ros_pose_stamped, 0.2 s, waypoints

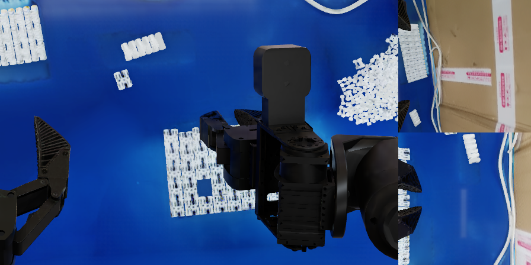R 259 -48 16, 42 -2 -91, -4 -100 0, 23. L 274 226 200, 81 -13 -58, -16 -99 -1, 95. Camera 158 180 847, 10 -22 -97, -14 -97 21
right_pose: {position: {x: 0.2587, y: -0.0477, z: 0.0163}, orientation: {x: 0.976, y: -0.021, z: 0.215, w: 0.004}}
right_gripper: {position: 0.0227}
left_pose: {position: {x: 0.2740, y: 0.2263, z: 0.2003}, orientation: {x: 0.885, y: -0.073, z: 0.458, w: 0.034}}
left_gripper: {position: 0.0946}

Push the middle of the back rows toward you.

right_pose: {position: {x: 0.2548, y: -0.0490, z: 0.0162}, orientation: {x: 0.976, y: -0.020, z: 0.215, w: 0.006}}
right_gripper: {position: 0.0223}
